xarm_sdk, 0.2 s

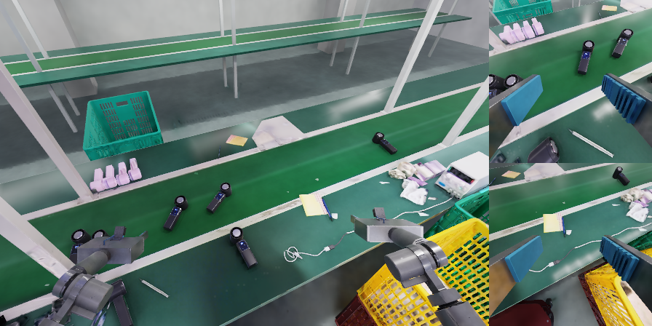R 511 -399 233, 74 -5 -67, -4 -100 3, 74. L 474 386 193, 76 2 -65, 1 -100 -2, 74. Base. Head 0 43. Camera 59 0 899, 74 1 -67, 1 -100 -1
right.set_servo_cartesian([511.3, -399.0, 232.7, 177.5, -47.6, -0.3])
right.set_gripper_position(850)
left.set_servo_cartesian([473.5, 385.7, 192.8, -178.1, -49.5, -0.8])
left.set_gripper_position(850)
base.move(0.0, 0.0, 0.0)
head.move(0.0, 42.9)

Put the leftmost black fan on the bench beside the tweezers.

right.set_servo_cartesian([511.2, -399.3, 232.7, 177.6, -47.7, -0.3])
left.set_servo_cartesian([473.7, 385.7, 193.0, -178.1, -49.4, -0.7])
base.move(9.6, 2.1, -0.8)
